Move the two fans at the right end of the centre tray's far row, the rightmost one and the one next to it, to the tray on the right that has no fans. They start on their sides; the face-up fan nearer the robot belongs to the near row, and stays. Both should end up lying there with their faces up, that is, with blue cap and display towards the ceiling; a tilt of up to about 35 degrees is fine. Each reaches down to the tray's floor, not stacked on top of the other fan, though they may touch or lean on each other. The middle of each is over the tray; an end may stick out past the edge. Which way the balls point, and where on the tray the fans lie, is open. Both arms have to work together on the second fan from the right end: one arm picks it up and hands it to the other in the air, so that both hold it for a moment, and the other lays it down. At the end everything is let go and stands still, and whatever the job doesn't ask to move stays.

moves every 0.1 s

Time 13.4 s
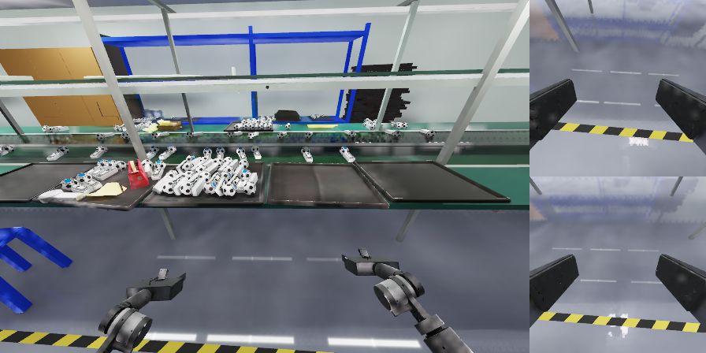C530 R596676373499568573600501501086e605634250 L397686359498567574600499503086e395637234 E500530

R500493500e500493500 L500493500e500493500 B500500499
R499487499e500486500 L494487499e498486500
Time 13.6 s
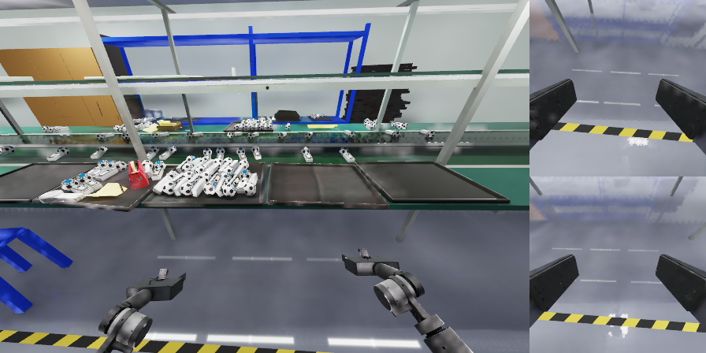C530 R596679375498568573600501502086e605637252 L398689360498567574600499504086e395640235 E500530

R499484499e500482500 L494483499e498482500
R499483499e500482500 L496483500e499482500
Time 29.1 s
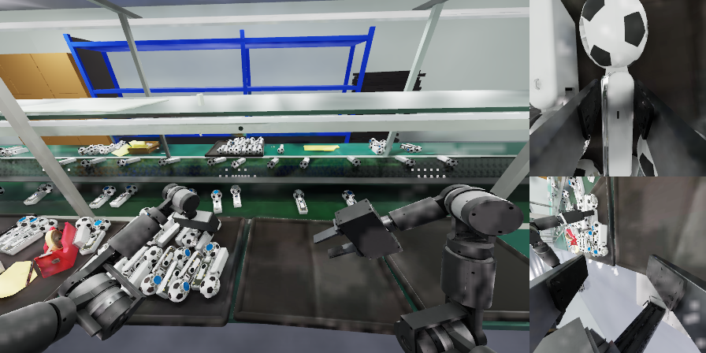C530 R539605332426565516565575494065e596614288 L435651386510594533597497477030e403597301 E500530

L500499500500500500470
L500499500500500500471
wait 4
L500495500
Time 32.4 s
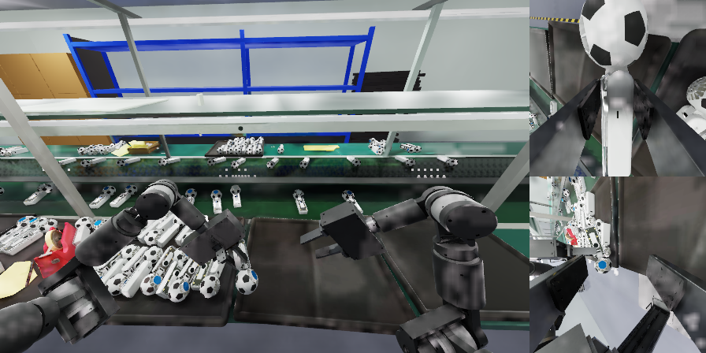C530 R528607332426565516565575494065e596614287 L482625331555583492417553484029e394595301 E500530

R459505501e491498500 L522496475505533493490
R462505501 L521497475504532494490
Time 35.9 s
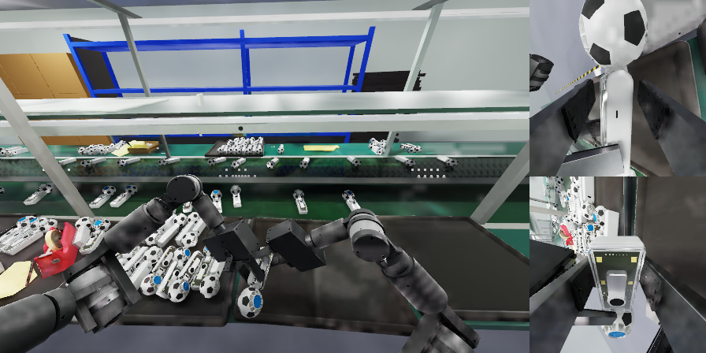C530 R496622334426565515565576494042e593614286 L492623319553579468429561534044e405590304 E500530

hold
L496494502
L492488504
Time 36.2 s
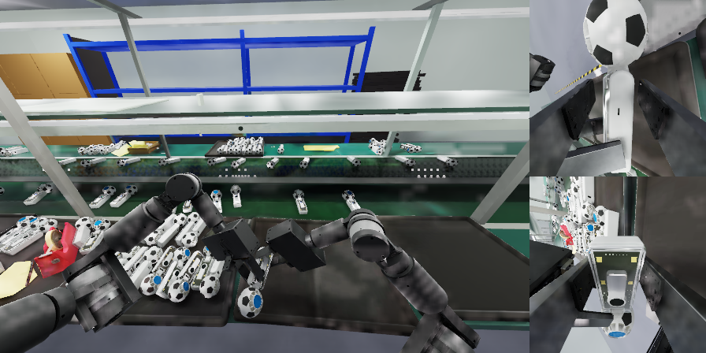C530 R496622334426565515565576494042e593614286 L491621320553579468429562534044e405589304 E500530

R502500500 L485480510500498501500
R504500500499501499490 L480474514500496501500
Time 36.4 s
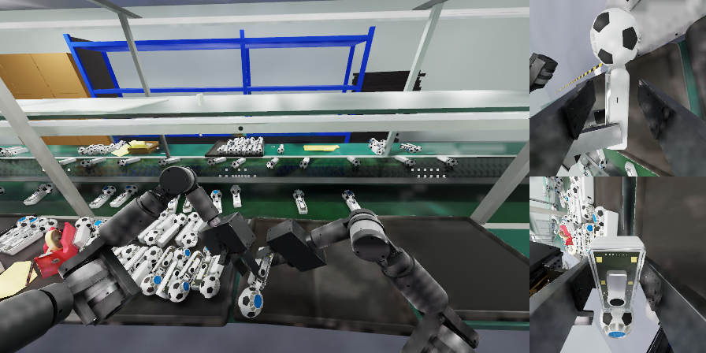C530 R497623334426566515566575493042e594614287 L487617322553579469428561533044e403587305 E500530

R518504502495505497490e514495505 L477482519498485502491
R532508503491509495490e520494505 L476493522496475504491
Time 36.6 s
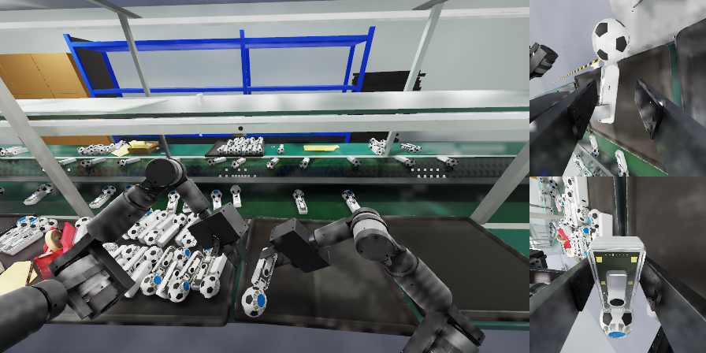C530 R502624334429569516567573486042e596613287 L482613326555580474423560521037e398585305 E500530

R546511505488512492490 L475502524495470506500
R554512506486514491490 L475506525495466507500
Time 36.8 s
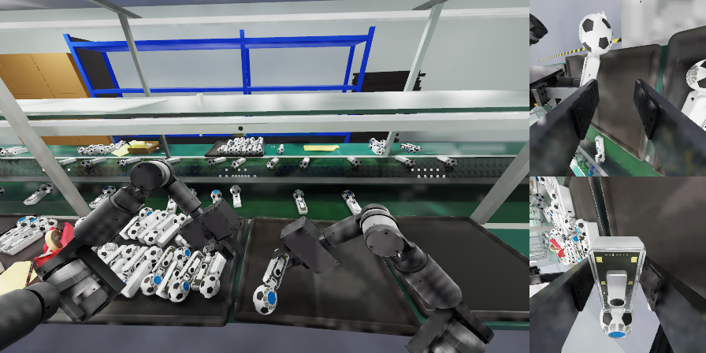C530 R512627335435574515569566472042e601612288 L477614331556581485417556498036e393587304 E500530

R557512507486514491490 L474508525495465506500
R557513506486514491490 L474509525495466506500
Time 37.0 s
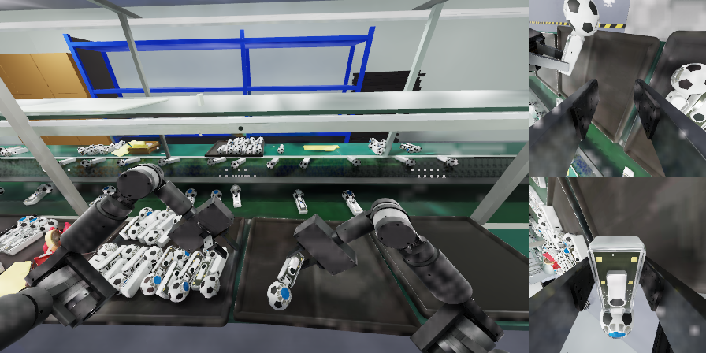C530 R524629337442580514570558458042e605611289 L472615337555583496419552474036e389589302 E500530

R557513505485515490490 L474509525495465507500
R558512505485515490490e511494503 L475508525495465507500
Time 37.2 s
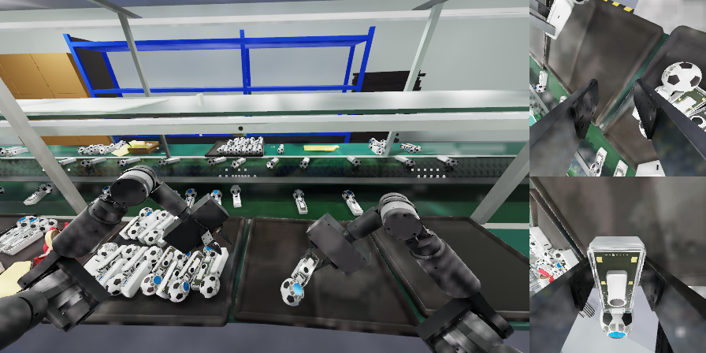C530 R537632338449586510568547444042e608609290 L467617342551586507427547450036e386590302 E500530

R558512505485515491490e510494503 L474508525495465506500
R557512505485515491490 L474507524495465506500
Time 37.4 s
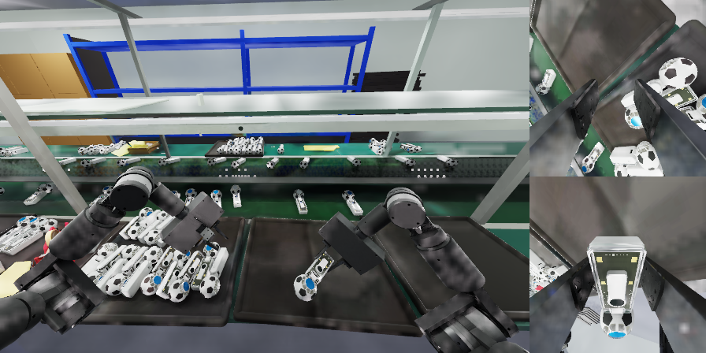C530 R549635339456590506564535432042e611608290 L461619347544588516442542430036e385590301 E500530

R556512506485515491490 L474508524495466506500
R557512505485515491490 L475508524495466506500e510499503
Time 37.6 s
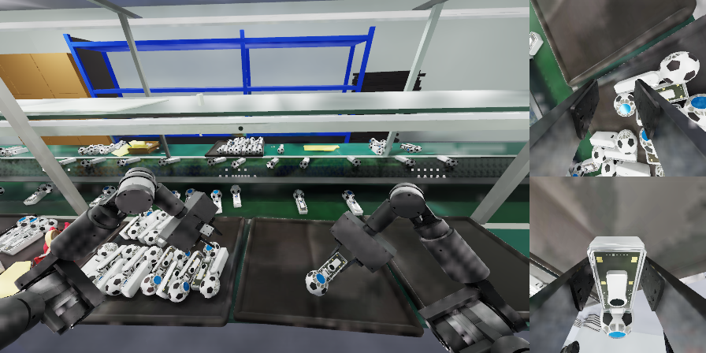C530 R561638340463593500557523421042e614606291 L455621352535591522460536415036e386590301 E500530

R555513505486514491490 L475508524494465502500e509503501
R554513505486513491490 L475508524494465498500
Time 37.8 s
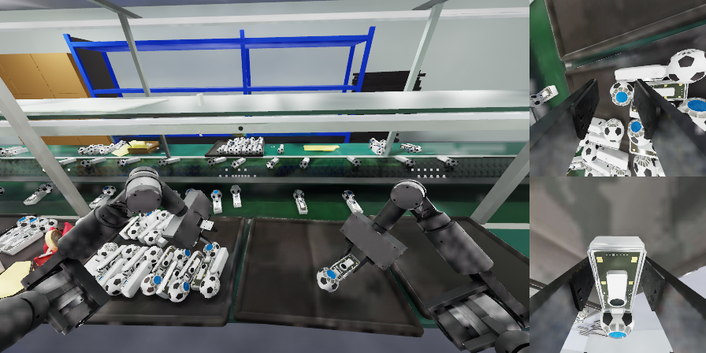C530 R573641341469595493550510414042e617603292 L450623358528592526484531406036e387591302 E500530

R545517504490510494490 L475509524495465496500
R536521503494506496490e505502497 L475509524495465494500
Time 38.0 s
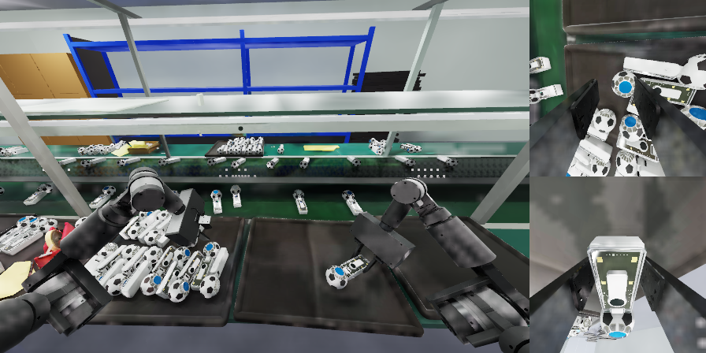C530 R582645342472595489544503410042e619601293 L444625363523593529510528405036e388592301 E500530

R525523502497503498490e502507495 L475509524495465493500
R515523501 L475509524495465494500
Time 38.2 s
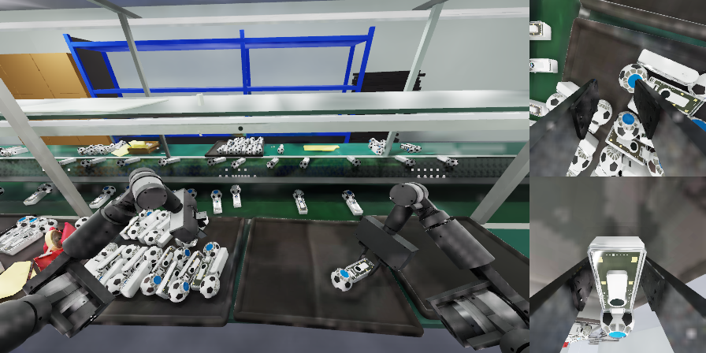C530 R587650343473596488543501410042e619603291 L439627368520593532537523410036e388593301 E500530

R507518500 L475509523495465494500
R503513500 L475509523495465493500
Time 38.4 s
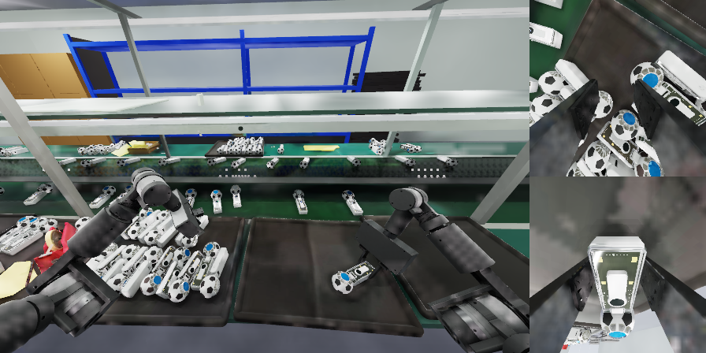C530 R588654342473595488542500409042e620604290 L433629373516593533561517423036e389594301 E500530

R501508500 L476509523495465493500
R500505500 L476509523496466494500
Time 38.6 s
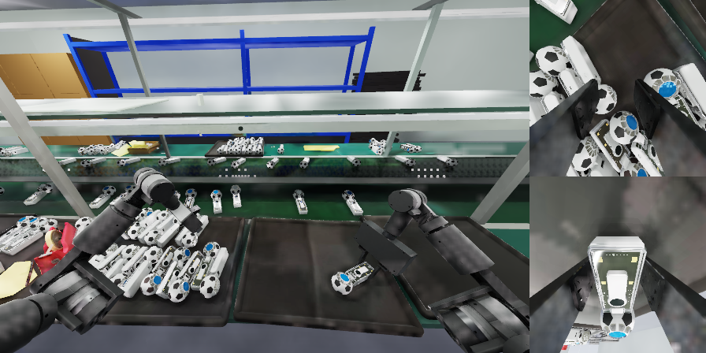C530 R588655343473596488542501409042e620605290 L428632377512594533580510441036e391593301 E500530

L476508523496467494500
L477508523495467494500
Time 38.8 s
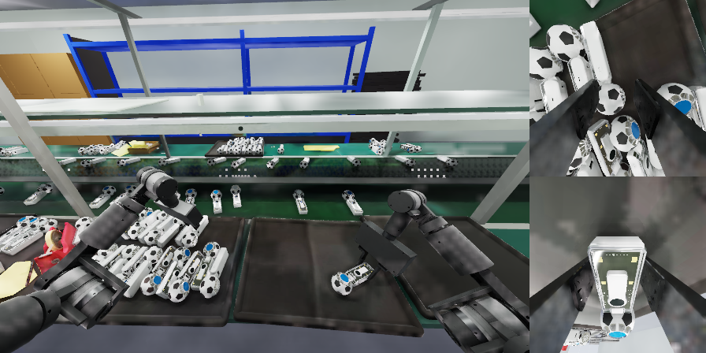C530 R588655343473596488542501409042e620605290 L422634382508594532593505463036e393592302 E500530

L484505517497476495500
L490502511498485497500
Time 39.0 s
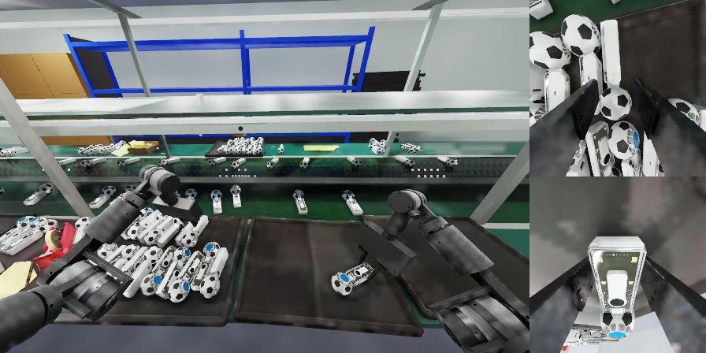C530 R588655343473596488542501409042e620605290 L419635386506595531598501478036e395589303 E500530

L495501505499493499500
L499499501
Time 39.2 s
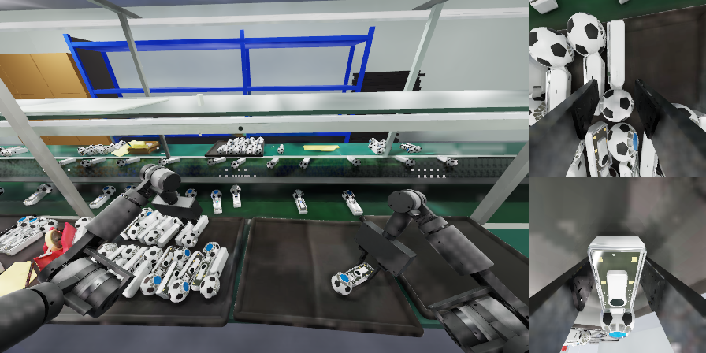C530 R588655343473596488543501409042e620605290 L419635387505595531598501482036e395588304 E500530

hold
hold
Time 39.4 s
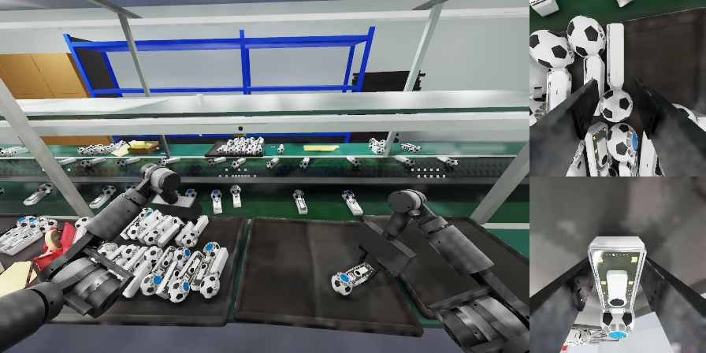C530 R588655343473596488543501410042e620605290 L419635387505595531598501481036e395588304 E500530

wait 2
R500499500500500500522
R500499500500500500522
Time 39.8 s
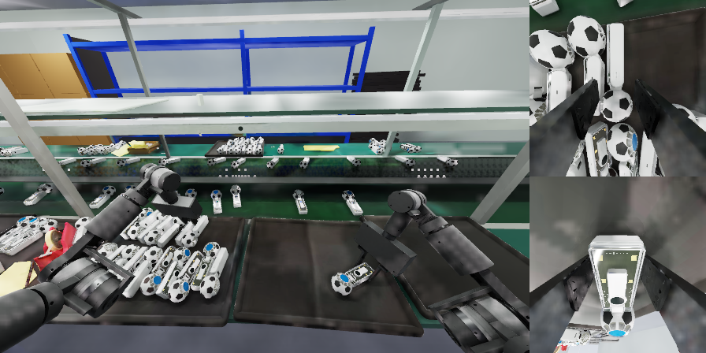C530 R588655343473596488543501410055e620605290 L419635387505595531598501482036e395588304 E500530

R500499500500500500516
hold
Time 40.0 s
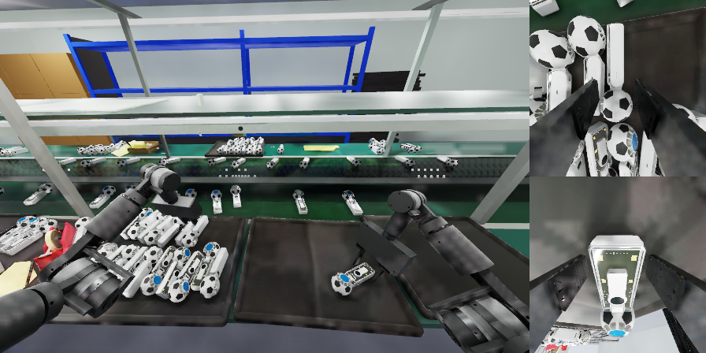C530 R588655343473596488543501410063e620605290 L419635387505595531598501482036e395588304 E500530

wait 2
R501494500 L500505502
R502489500 L500510504500499499500
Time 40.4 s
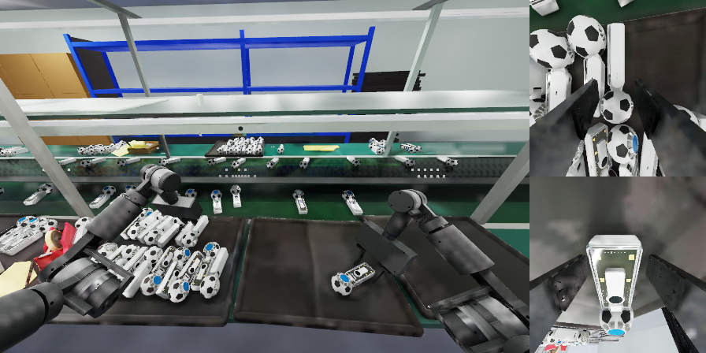C530 R588654342473596488543500410063e620604290 L418636387505595531598500482036e395588304 E500530

R502473501 L499518506499499498500
R503459502501499500500 L500524507
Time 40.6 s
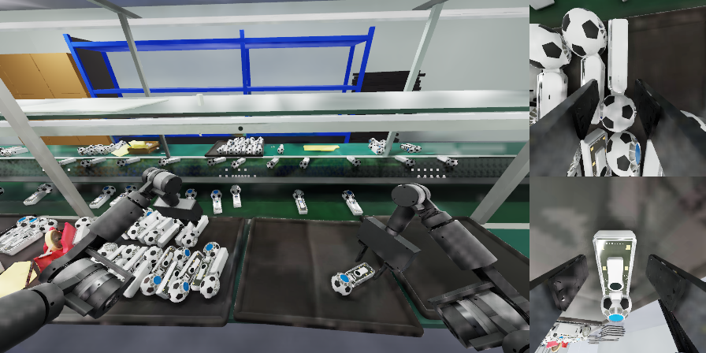C530 R589648343473596488543500410063e620602292 L418640389506595531599499483036e396589303 E500530

R494456500506492503500 L501522506
R484458496510486505500 L501518505
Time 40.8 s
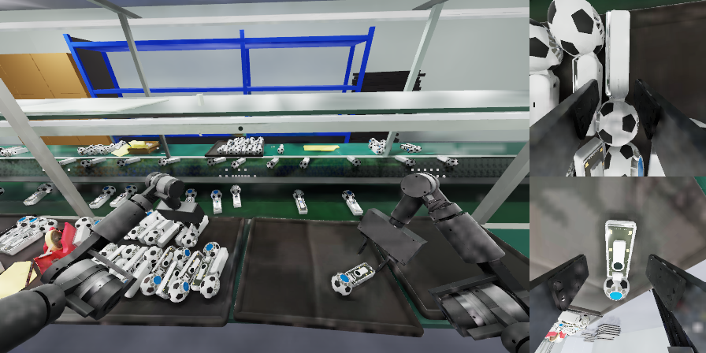C530 R587638342471595491549507413063e621599293 L418645390507595531599498483036e397589303 E500530

R472464492515479507500 L501514504
R463469489519473510500e492512496 L501511504
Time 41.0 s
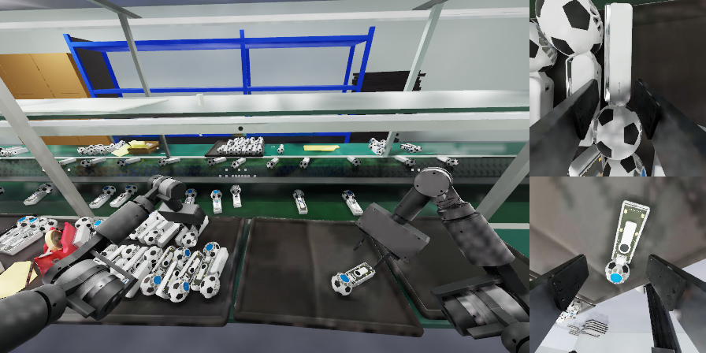C530 R580631341466594498563521425063e620600293 L419648391507595531599498484036e397589303 E500530

R462471487519472510500e490513496 L501510503
R462471487519473510500 L501509503
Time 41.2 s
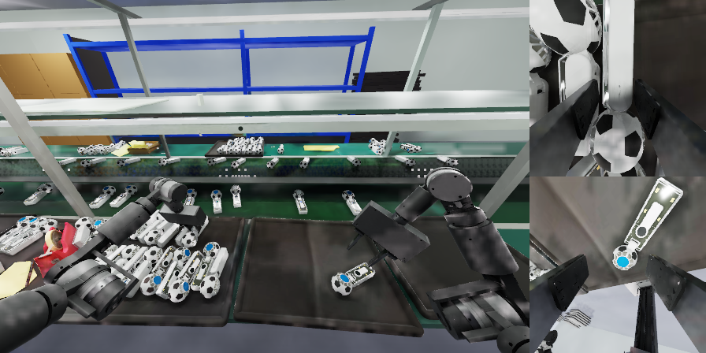C530 R572624338460591504575535444063e618603292 L419650392507595531599498484036e398589303 E500530

R472479491514480508500 L501507502
R482486494509488505500 L501504502
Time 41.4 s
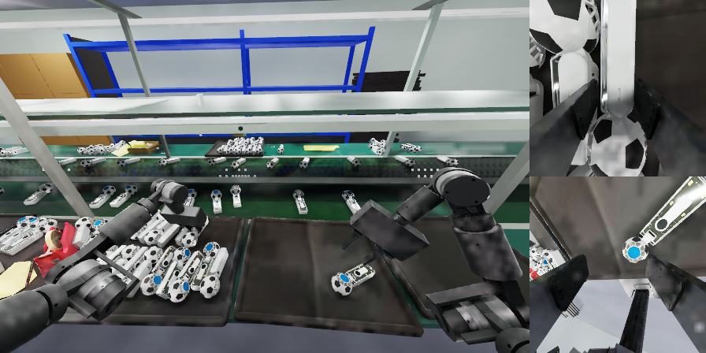C530 R567620336454589506579544458063e618604292 L419652392507595530599498484036e398589303 E500530

R491493497504494502500 L500502501500500500464
R497498499 L500500500500500500464
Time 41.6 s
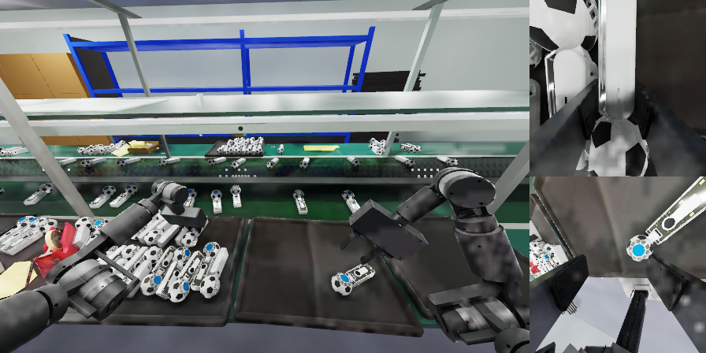C530 R565619336453588507580546461063e617604292 L419652392507595530599498484029e398589304 E500530

L500499500500500500471
L500500500500500500471
L500500500500500500471
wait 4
L500494500
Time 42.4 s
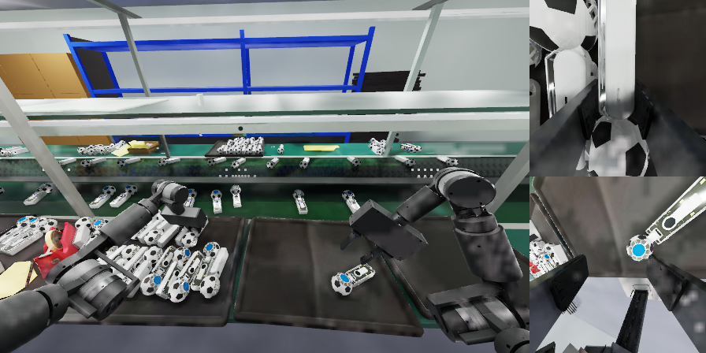C530 R565620336453588507580546461063e617604292 L419652392507595530599498484029e398589304 E500530

L501489500
L502475501
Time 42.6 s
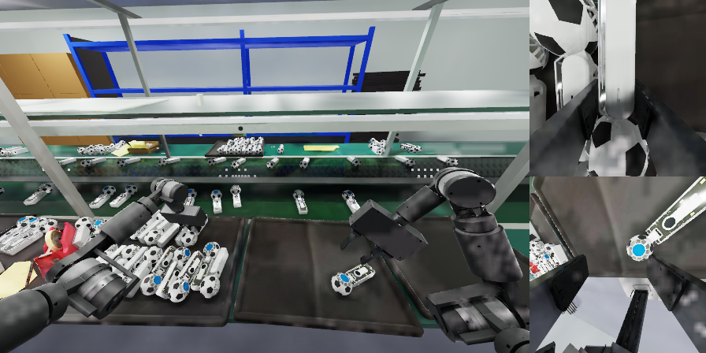C530 R565620336453588506580546461063e617604292 L419649392506595530599499483029e398588304 E500530

L504463500
L508458498501504500490
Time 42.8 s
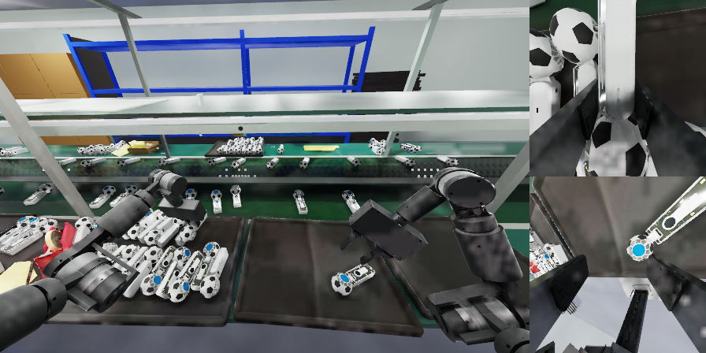C530 R565620336453588506580546462063e617604292 L420641392507595530598499482029e398585305 E500530

L513458496503508501490
L523471488506518504490
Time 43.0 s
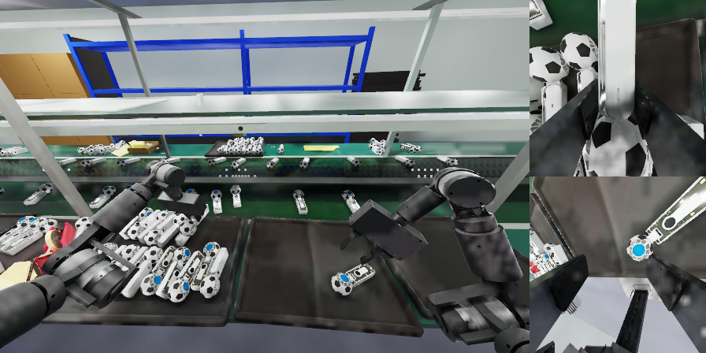C530 R565620336453588506580546462063e617604292 L424632391508594533596501473029e398585305 E500530

L532484481508527506490
L537494476509531507490
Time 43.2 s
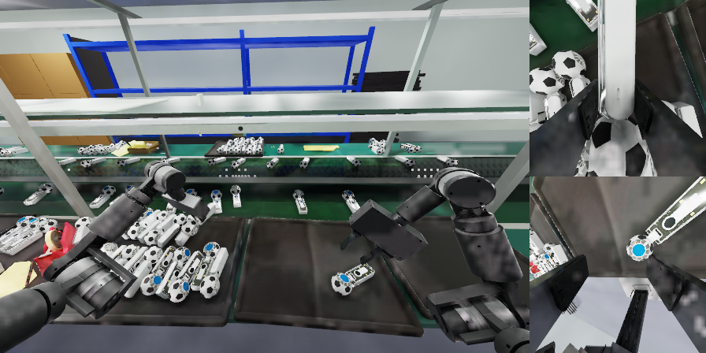C530 R565620336453588506580546462063e617604292 L432629386511592537588508453029e397589304 E500530

L539495476511533507490
L539497476510533507490
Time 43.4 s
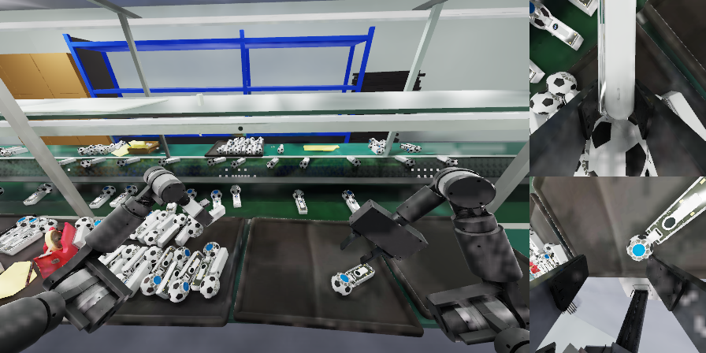C530 R565620336453588506580546462063e617604292 L440627381516589541573517434029e396594302 E500530

L539496476510533507490
Re495502500 L540495475510534507490e499514493
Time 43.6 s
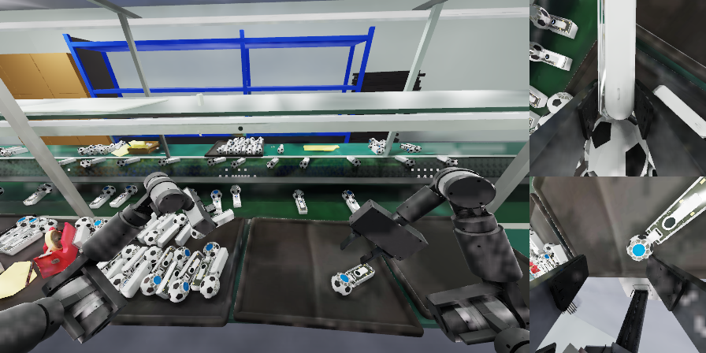C530 R565619336453588506580546462063e617604292 L449626376522587543553527419029e395596300 E500530

Re495502500 L540496475510534507490e500510495
R493498499502498501500 L540496475511533505490
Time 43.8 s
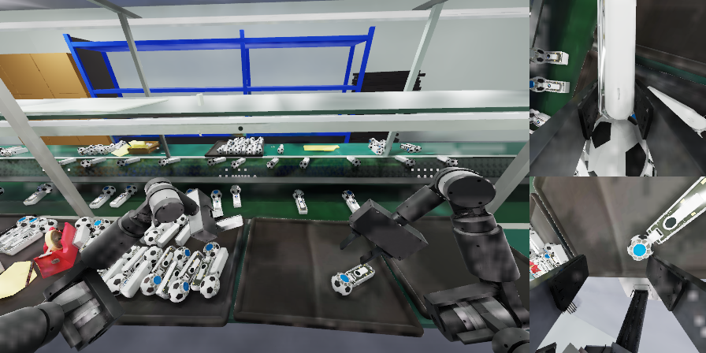C530 R565619336453588507580546462063e616604292 L458625370529585544529536411029e395599299 E500530

R487497499504495502500 L542495475512534503490
R474494497508489504500 L542496475512534499490
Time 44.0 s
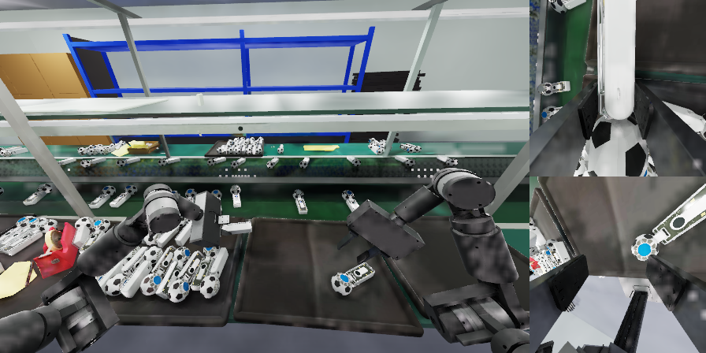C530 R561618335451587508581549469063e615605292 L467624365539581543505545411029e393600298 E500530

R464491495511485506500 L542496474511533495490
R459490494513483507500 L542497473511533494490
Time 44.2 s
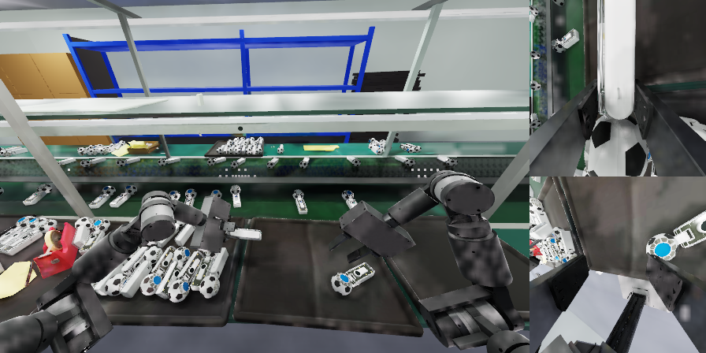C530 R553616334446583509582555484063e612606292 L476624360552576538484553417029e391603296 E500530

R457490494513482507500 L543497473512534493490
R456490494513482506500 L543496473511534493490
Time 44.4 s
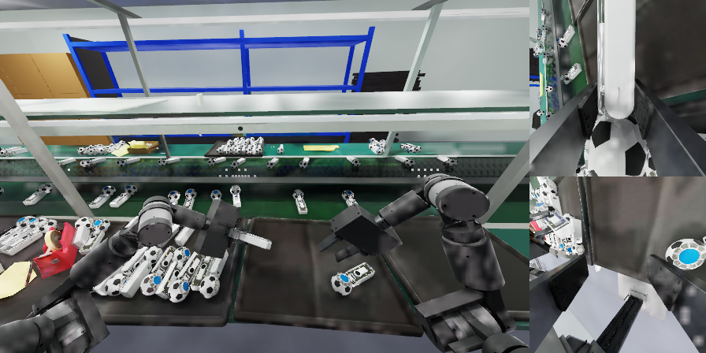C530 R543614333440580509580560501063e609607292 L485623354565570529466561429029e390604295 E500530

R456490495513482506500 L543496473511533493490
R458490495512483507500 L542496474511532493490
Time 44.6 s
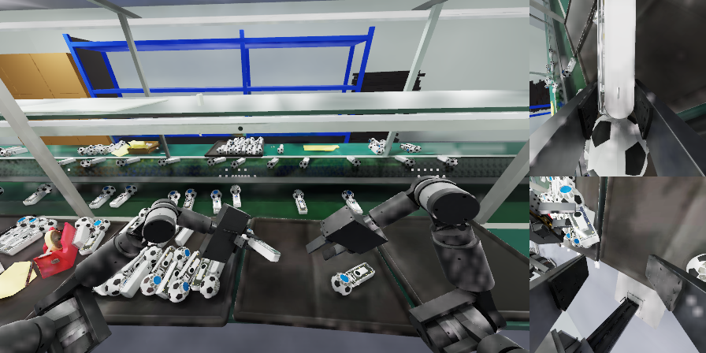C530 R534612332435576508576563518063e605608292 L494624348573566517452568445029e392604296 E500530

R460490495511484507500e476504500 L541495474510532494490
R471493496508488504500e481502500 L530496481507523496490
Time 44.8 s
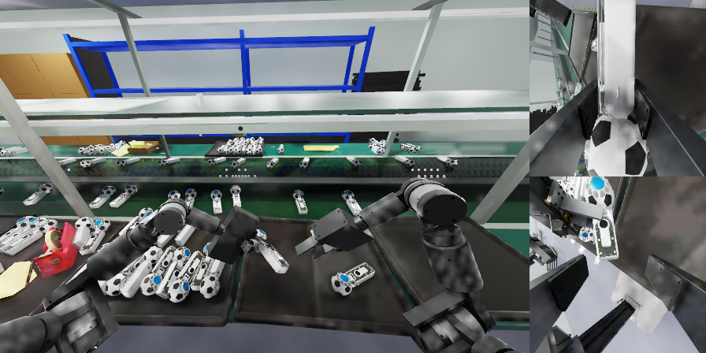C530 R526610330431572506570564531063e601609292 L502623342578562505444573461029e395602297 E500530

R481495497506492503500 L520496487504514497490
R491497499503497501500 L510497494502507498490
